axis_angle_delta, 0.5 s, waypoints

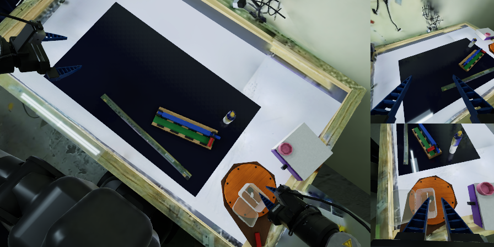R 374 -344 118, 13 58 -81, 97 -23 -1, 29. L 339 404 261, 75 -33 -57, -41 -91 -1, 101. Camera 249 -66 927, 18 9 -98, 60 -80 4

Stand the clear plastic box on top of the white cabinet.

right position: 0.4 -0.1 -0.3; rotation: 0.25 -0.21 0.95 6.4; gripper: 3.0
